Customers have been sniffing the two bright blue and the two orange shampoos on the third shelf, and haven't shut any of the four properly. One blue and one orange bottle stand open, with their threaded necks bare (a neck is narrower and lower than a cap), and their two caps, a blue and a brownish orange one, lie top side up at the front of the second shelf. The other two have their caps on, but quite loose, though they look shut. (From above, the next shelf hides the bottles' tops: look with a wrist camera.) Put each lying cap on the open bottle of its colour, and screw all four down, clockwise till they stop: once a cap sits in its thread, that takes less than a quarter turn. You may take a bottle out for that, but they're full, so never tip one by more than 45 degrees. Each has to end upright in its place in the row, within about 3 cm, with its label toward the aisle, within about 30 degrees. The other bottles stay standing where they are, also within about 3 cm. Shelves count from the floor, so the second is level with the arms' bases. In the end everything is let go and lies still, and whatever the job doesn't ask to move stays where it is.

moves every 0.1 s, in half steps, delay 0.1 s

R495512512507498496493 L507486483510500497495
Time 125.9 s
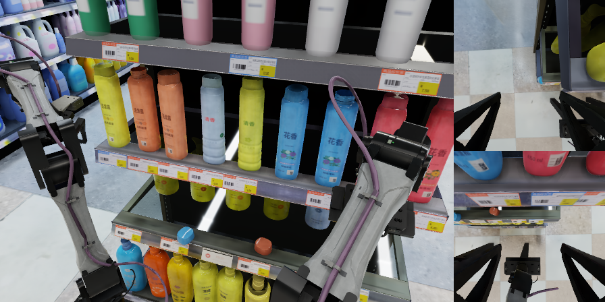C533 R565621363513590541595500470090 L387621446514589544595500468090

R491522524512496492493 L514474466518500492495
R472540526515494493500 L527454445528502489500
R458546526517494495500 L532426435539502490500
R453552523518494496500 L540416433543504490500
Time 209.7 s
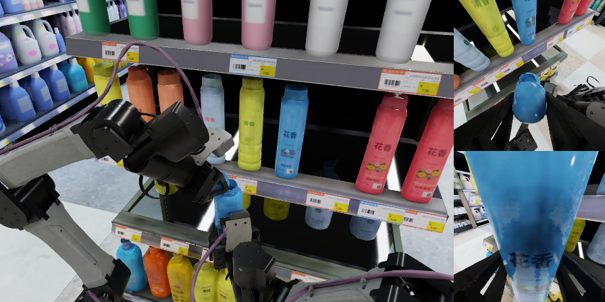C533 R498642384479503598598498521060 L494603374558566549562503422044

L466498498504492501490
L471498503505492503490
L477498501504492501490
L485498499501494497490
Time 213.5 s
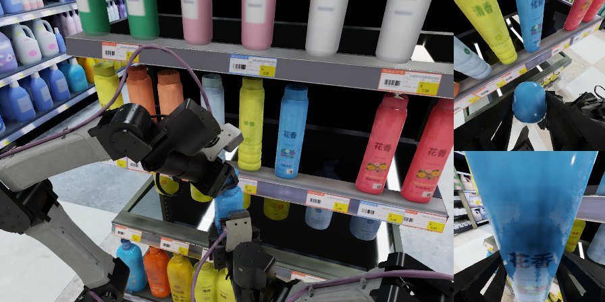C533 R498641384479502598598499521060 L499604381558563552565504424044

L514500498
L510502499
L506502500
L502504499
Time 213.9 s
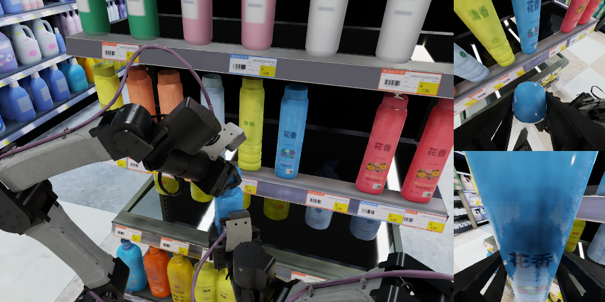C533 R498641384479502598598499521060 L501604381560562551563503423044

L500504500
hold
hold
hold
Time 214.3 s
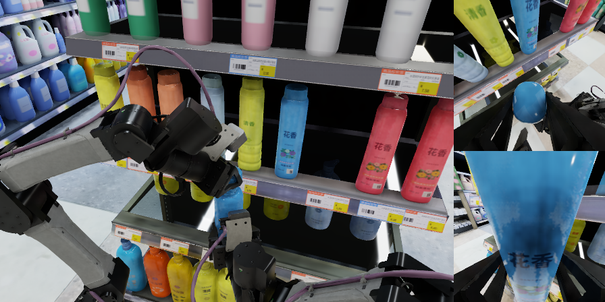C533 R498641384479502598598499521060 L501604381560562550563503422044

L500508500
L500516500
L500524500
L498522501
R498496501 L500530500
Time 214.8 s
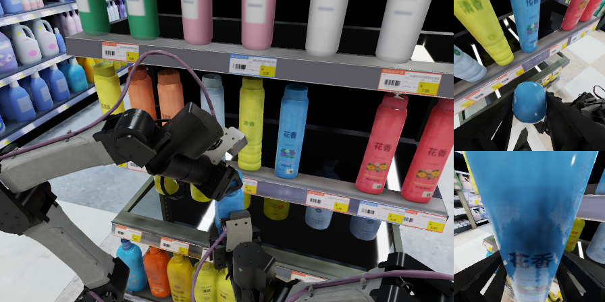C533 R499642384479503598598499521060 L501607381559562551563503422044

R498496501 L506530500
L506518500
R498496501 L504512499
R498496501 L504518499
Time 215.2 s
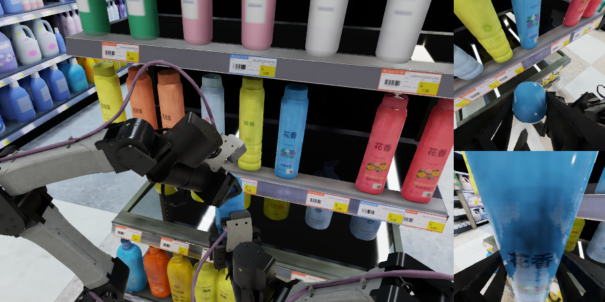C533 R499642384480503598598500520060 L501610381560562551563503423044

R498496501 L504524499
R496496499 L504530499
R496496499 L503536497497500505490
R496494499 L503536497496500508490
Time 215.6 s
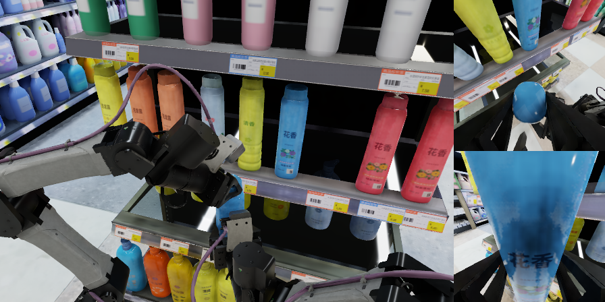C533 R499642384480503598598499520060 L501611382562559552564501423044

R496492499 L503534497497500509490
R496492499 L501530496497502509490
R496492499 L501530496497502509490
R496492499 L501530497497502509490
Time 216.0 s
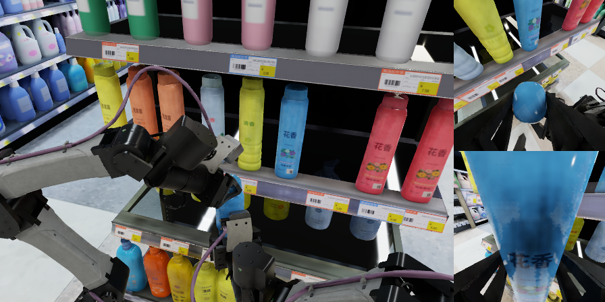C533 R499642384480503598598498520060 L501611382562558552564501423044

R496492499 L503530497497500509490
R496492499 L503530495497500509490
R496492499 L503530497497502509490
R496492499 L503530497497502511490
R492508496499484496490 L506532494495512510490
R489524493495472491490 L508534491494524508490
R484518490496456495490 L507532489494538508490
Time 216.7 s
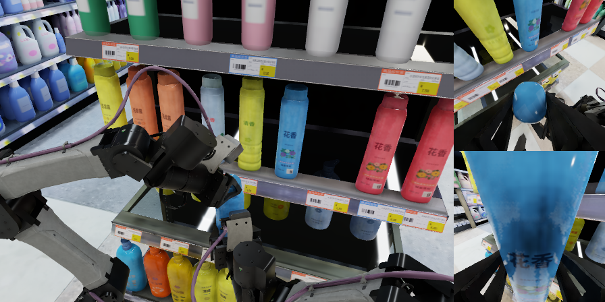C533 R499642384479503598598498522060 L501611382563558551563500422044

R477512486495444497490 L503530484495552512490
R472498484499438503490 L504524480499560515490
R467490481500434506490 L503522476499564517490
R466482479504436507490 L500530475500562519490
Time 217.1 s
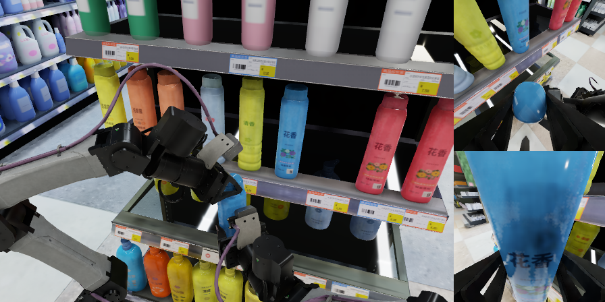C533 R500642385459504591591496541060 L502611383573558537546498411044

R466474479504440507490 L495530472497558518490
R470466478507448508490 L495530470497552516490
R472466479507462510490 L495528472496538514490
R478466484507460508490 L497524476495540512490
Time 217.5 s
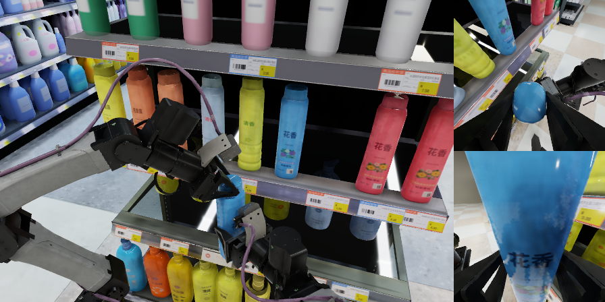C533 R498643384439504579579496561060 L502612382577560520525501403044

R484466488509454508490 L496518480495544510490
R486468490508454506490 L501514483494544508490
R487470492508460504490 L499512484496540508490
R486470488508466504490 L495512477498536507490
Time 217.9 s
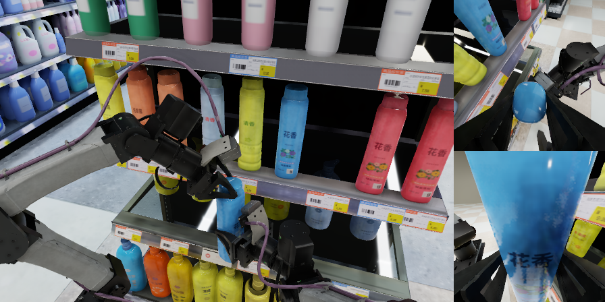C533 R498643384426505567567498574060 L503613382578562507508501400044

R485470486508468504490 L492512475495534506490
R488472489508470504490 L493514479494532506490
R491476492505472503490 L494514481494530506490
R494482495503474503490 L496514487496528508490
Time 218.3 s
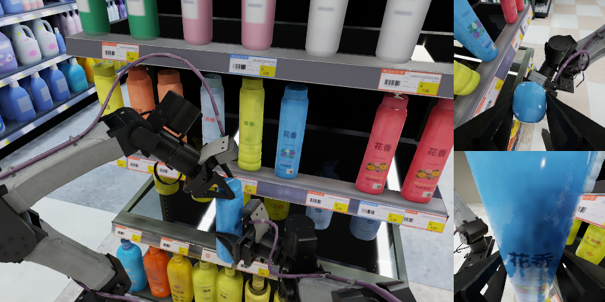C533 R497643382417504556556498583060 L502613381579562496493502400044

R494486494501476502490 L496512487496526508490
R494488495501480502490 L496514489496522508490
R496490495499486503490 L497514490497516505490
R496490495499490503490 L498516492495510506490
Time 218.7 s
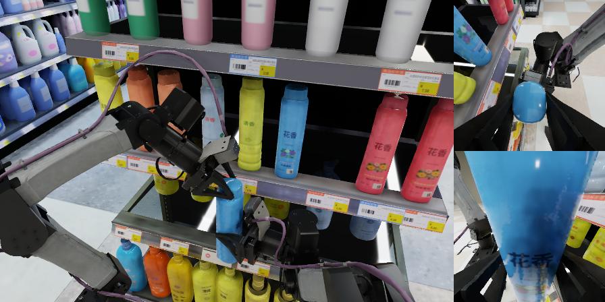C533 R497643382412504547547499588060 L502613380577562488483503402044

R495488497499494503490 L498516494495506506490
R496488501 L499516496495504506490
R499488503 L499516498494502508490
R499488503 L499516498494502508490
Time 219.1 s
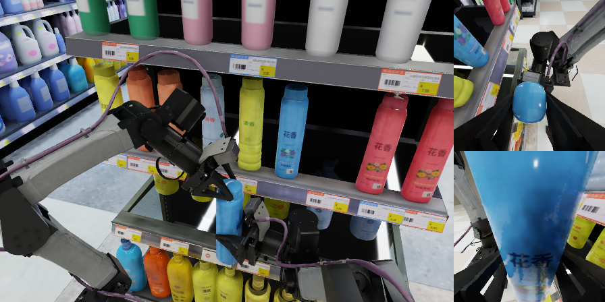C533 R497643381411504545545499589060 L502613380577562486480503402044

R499488503 L499516498494500508490
R499490503 L499516498494500508490
R499492503 L499520498494500508490
R499494503 L500522500494500508490
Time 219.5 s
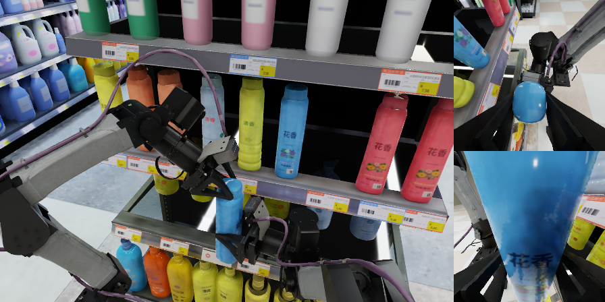C533 R496642381411504545545498590060 L502612380577562486479504402044

R499494503 L500522500494500508490
R499496503 L500522500492500509490
R501496502 L500524500492500509490
L500524500492500509490
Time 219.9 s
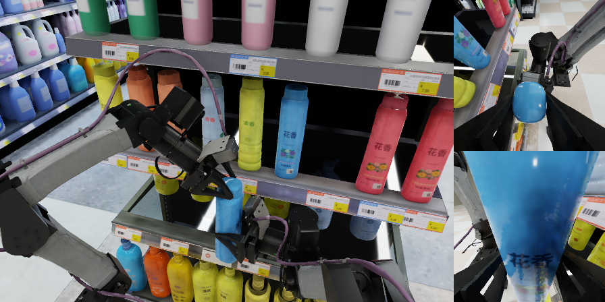C533 R496642381410503544544498590060 L502612380578561486479504402044

L499524498493500511490
L499526498493500511490
L499526498493500511539
L497526499493500511539
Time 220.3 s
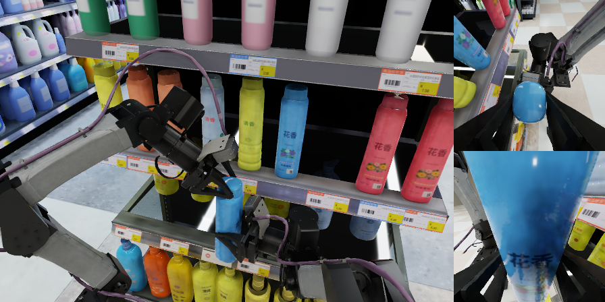C533 R496641381410503544544499590060 L502612380578561486479504402046

L499526498493500511533
R508520506491506499490 L494522494493500511500
R508540504484506497490 L494510495
R507544502482506497490 L496502499
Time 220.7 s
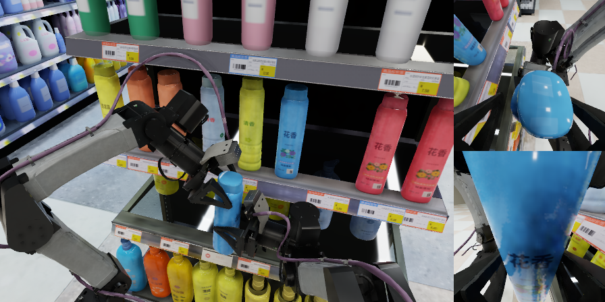C533 R495636381409499541541492591060 L502615380575564484480500402082

R505544503482506497490
R504544501482504497490 L501474497505500494500
R504538501485504499490 L505450496509500489500
R505534503485510499490 L506446500509490489500
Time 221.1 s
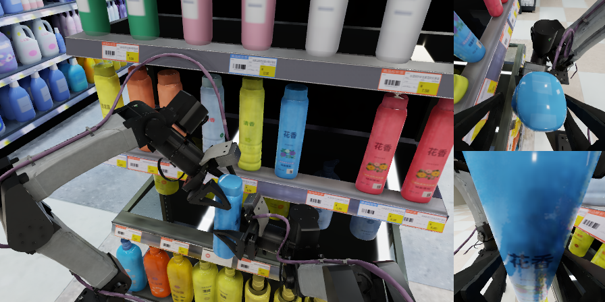C533 R495639381409501541541496591060 L502615380574565485480500402082

R505530503485516499490 L507448502508480487500
R506522506489528497490 L503462503503468489500
R507512508492538496490 L501466508502458487500
R510504512497546497490 L499474511499452490500
